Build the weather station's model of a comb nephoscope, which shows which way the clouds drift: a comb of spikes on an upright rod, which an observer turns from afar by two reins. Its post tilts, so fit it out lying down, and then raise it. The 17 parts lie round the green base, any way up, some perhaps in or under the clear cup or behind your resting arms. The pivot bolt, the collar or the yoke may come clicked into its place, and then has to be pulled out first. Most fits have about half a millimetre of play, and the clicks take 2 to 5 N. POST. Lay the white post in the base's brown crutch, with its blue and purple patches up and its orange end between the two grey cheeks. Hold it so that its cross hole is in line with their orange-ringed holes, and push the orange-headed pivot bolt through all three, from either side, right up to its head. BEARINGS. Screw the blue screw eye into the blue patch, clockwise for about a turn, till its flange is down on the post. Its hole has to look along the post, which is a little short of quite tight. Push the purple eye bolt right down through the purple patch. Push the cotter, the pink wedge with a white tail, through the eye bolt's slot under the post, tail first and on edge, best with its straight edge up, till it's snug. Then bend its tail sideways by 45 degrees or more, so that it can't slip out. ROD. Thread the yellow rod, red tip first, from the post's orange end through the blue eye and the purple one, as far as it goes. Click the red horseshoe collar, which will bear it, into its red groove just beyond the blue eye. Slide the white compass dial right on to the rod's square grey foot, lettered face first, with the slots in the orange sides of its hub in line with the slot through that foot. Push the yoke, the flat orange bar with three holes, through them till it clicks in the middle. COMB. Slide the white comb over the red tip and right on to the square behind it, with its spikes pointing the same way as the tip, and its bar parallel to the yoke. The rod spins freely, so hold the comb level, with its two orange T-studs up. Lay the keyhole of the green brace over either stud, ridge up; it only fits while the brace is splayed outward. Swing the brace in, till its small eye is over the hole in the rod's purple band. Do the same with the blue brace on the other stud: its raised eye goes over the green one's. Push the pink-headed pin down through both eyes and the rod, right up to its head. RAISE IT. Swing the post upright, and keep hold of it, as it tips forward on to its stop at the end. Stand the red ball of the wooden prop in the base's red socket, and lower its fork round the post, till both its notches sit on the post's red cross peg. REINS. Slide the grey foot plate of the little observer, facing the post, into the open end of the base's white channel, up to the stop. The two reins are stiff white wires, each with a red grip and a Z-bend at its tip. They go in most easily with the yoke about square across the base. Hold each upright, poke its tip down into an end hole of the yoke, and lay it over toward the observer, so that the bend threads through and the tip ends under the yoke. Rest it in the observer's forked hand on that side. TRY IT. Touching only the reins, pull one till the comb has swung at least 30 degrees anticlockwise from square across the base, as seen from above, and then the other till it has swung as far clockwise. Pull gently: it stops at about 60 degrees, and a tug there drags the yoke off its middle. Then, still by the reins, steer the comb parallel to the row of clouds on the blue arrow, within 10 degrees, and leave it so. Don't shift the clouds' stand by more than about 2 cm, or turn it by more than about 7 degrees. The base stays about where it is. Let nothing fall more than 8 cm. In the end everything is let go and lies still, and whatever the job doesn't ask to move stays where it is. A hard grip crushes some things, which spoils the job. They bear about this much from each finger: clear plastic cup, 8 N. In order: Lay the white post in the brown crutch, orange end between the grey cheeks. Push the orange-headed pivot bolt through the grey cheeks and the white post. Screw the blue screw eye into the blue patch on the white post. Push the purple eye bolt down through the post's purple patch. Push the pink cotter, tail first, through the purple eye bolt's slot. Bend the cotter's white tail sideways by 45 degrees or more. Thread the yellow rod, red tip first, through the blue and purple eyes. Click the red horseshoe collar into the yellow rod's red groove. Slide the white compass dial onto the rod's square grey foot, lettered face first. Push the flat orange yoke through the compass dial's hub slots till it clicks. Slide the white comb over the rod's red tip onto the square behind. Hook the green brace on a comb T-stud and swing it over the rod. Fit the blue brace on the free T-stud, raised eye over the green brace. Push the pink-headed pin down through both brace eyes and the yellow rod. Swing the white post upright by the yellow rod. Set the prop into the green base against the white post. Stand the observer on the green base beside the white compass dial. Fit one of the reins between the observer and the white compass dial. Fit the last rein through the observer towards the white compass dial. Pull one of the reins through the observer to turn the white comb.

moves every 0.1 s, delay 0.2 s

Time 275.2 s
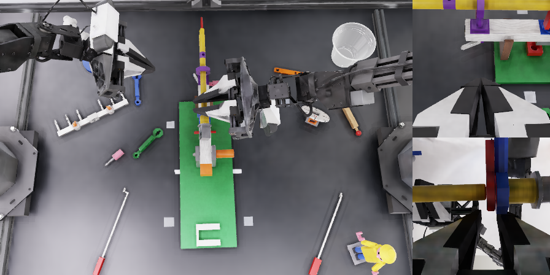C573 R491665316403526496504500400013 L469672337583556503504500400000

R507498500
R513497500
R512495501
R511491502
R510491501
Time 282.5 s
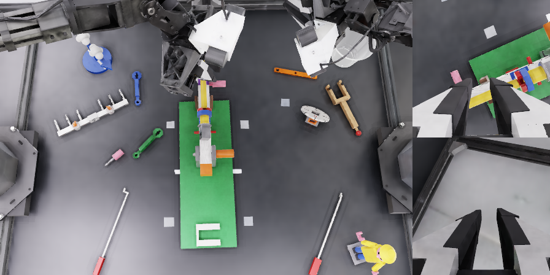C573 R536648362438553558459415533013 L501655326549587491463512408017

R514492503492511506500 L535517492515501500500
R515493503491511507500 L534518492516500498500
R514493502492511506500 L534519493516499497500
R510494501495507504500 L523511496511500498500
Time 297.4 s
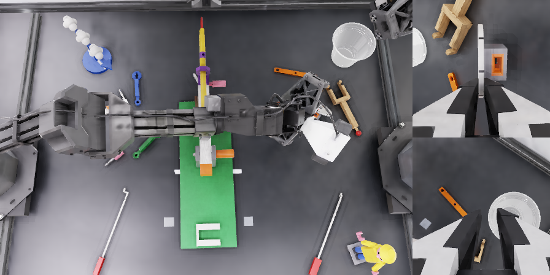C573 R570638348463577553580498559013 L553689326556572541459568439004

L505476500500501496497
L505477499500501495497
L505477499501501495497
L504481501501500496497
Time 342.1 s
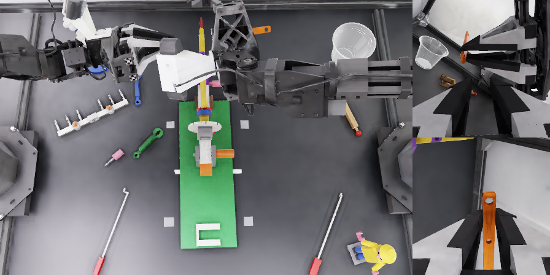C573 R508645340490567574487426565010 L484642333598496520514443419017

R489494495506498500490 L502500502
R490495495505498500490
R491495496505498500490
R491496496505498499490
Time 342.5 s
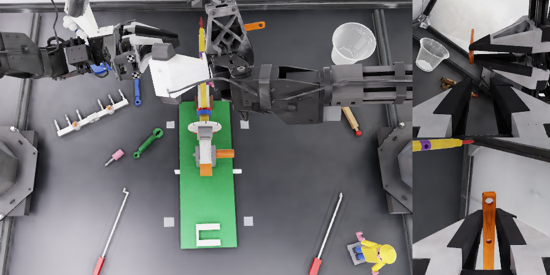C573 R505642339488562578485422560010 L485641334598496520514443419017

R491497495505498499490
R492497496504498499490
R494500496503499499490
R495501497
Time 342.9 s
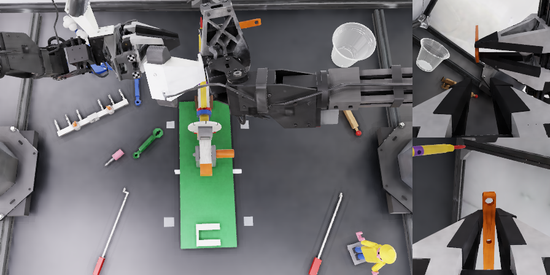C573 R503640339487559580484419557010 L485641334598496520514443419017

R496502497
R496502497
R496503496
R497502497
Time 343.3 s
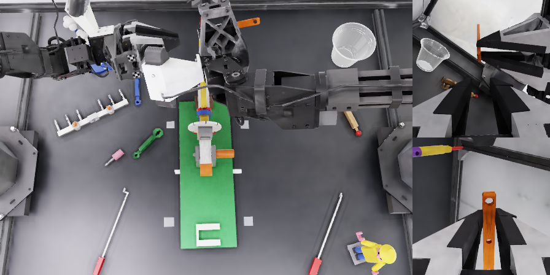C573 R503639339487558580484419556010 L485641334598496520514443419017

R498501499
hold
hold
hold
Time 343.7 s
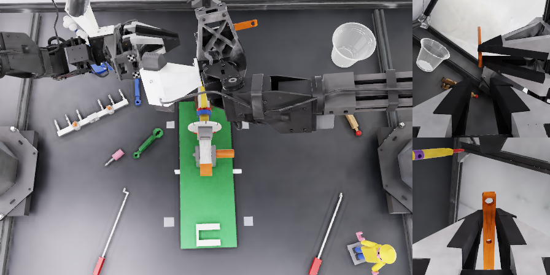C573 R502640338487557581483418555010 L485641334598496520514443419017

hold
L508499502
L516499503500500499500
L517499504
L516500499
L515499499
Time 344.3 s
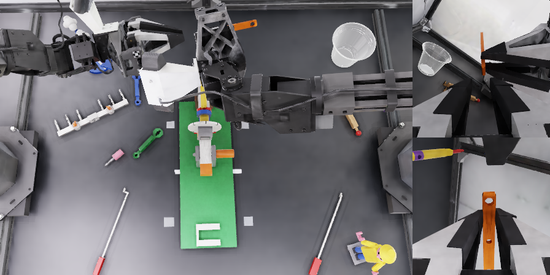C573 R502640338487557581483418555010 L488641336598495521515443419017

L513500499499501499500
L511500498
L509500498
L510499497
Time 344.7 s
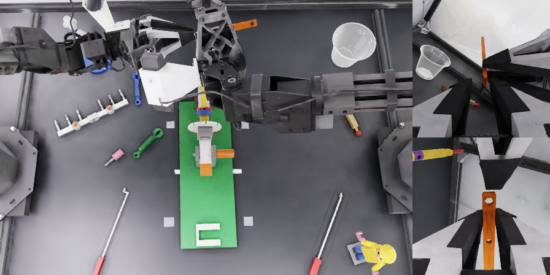C573 R502640338487557581483418555010 L492641337598495521515442420017

L509499497
L509499497
L507499497
L505500497
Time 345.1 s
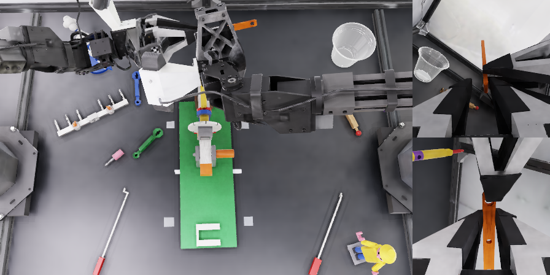C573 R502640338487557581483418555010 L495641337598494521514442420017

L504500496
L503500497
L502500496
L502499496500500500483
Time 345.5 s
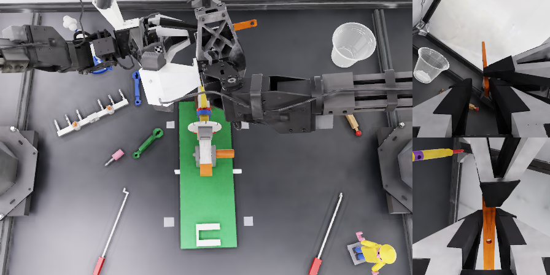C573 R502640338487557581483418555010 L496641338598494521514442420017

L502499496500500500483
L500500499500500501494
hold
hold
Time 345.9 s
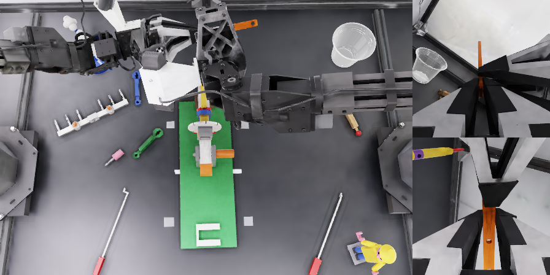C573 R502640338487557581483418555010 L497641337598494521514442420004

hold
hold
hold
hold
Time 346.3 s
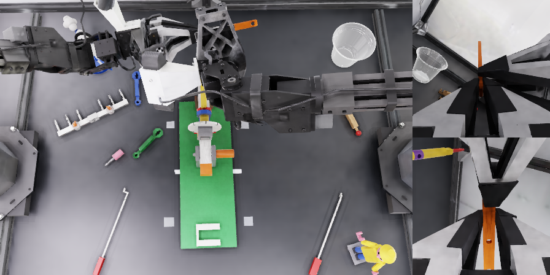C573 R502640338487557581483418555010 L497641337598494521514442420004

hold
R500500499500500500514
hold
R500499499500500500496
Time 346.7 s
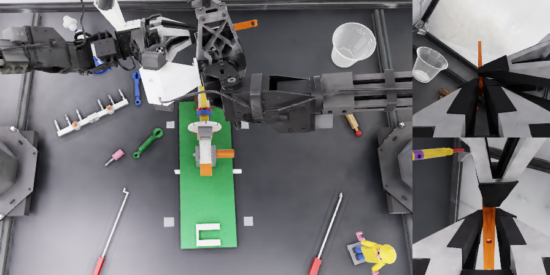C573 R502640338487557581483418555011 L496641337598495521514442420004

R501501500499500500489
R501500500499500500495
hold
hold
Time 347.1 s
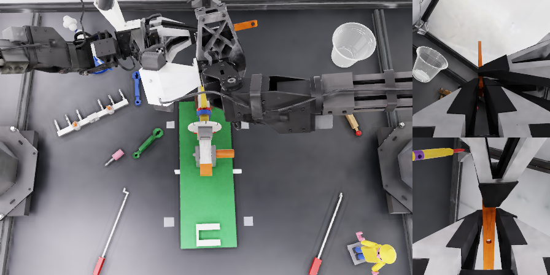C573 R502640338487557581483418555011 L496641337598495521514443419004

hold
R500499500500500501508
R501499500500500500508
R501499500500500500505
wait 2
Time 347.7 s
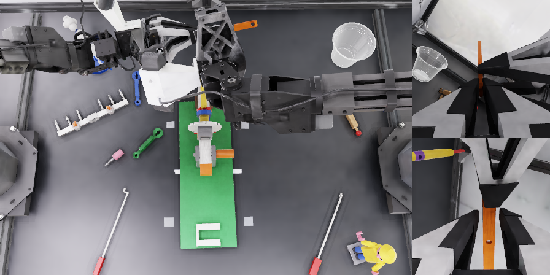C573 R502640338487557581483418555018 L496641337598495521514442419004

hold
R501497496
R502494492
R502491486
R501487483
R501485479
R501484477
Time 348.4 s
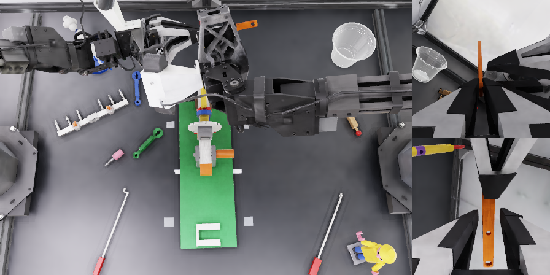C573 R503638336487557581483418555019 L496641337598495521514442419004

R500488484
R499493491
R499497498
R499498499
